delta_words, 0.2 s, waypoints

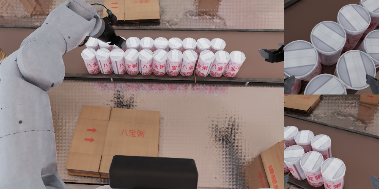R 430 577 528, -28 57 77, 94 2 33, 82. L -123 674 663, 37 85 38, 74 -2 -67, 76. Camera 880, -3 86 51, 100 3 0

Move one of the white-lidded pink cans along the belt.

L left 7 down 17 near 2 tipaway 1 cw 4 close 1
